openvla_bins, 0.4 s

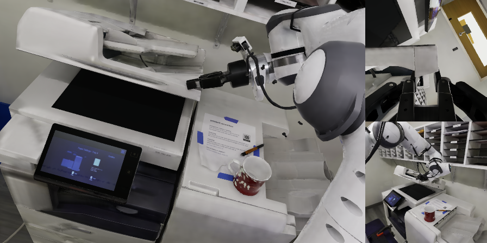R 24 -110 820, -98 20 9, -3 28 -96, 29. Camera 727, 21 -68 -70

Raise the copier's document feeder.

138 94 125 110 121 137 1
